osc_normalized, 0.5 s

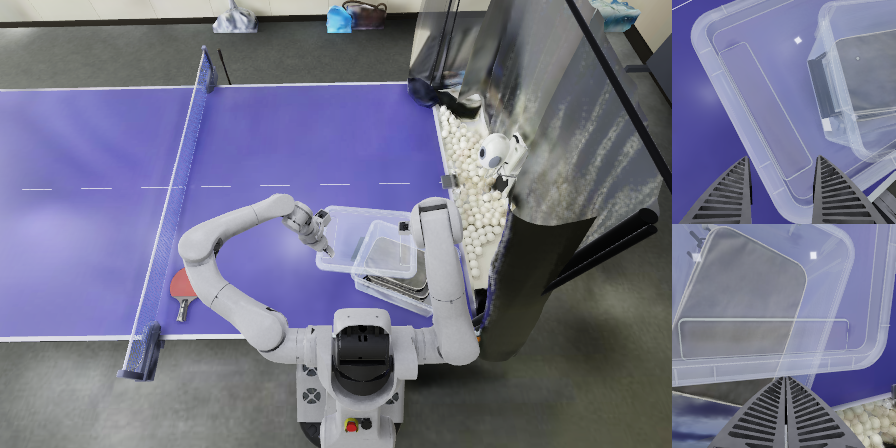R 458 -271 236, 20 -11 -97, 97 -10 21, 0. L 419 114 243, 9 -19 -98, -56 -82 11, 74. Camera -145 45 1517, 47 1 -88, 0 -100 -2

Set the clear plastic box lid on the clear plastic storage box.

[-0.253, -0.267, 0.003, -0.074, 0.064, -0.146, 1.00, -0.060, -0.252, 0.002, -0.003, -0.009, -0.132, -0.21]
